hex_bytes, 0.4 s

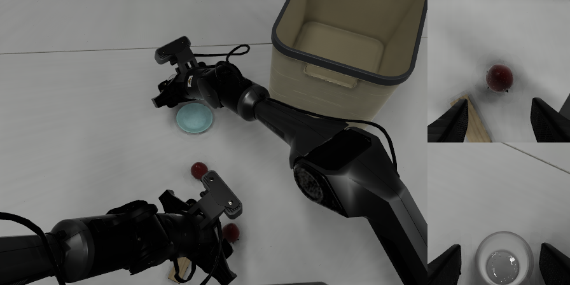R -80 652 545, -42 70 58, 81 0 59, 63. L 2 612 195, 39 87 29, 60 0 -80, 55. Camera 689, 0 86 52, 100 0 0

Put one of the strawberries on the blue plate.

7FC7FB7FF8067FA7F157C80080080080080080070D
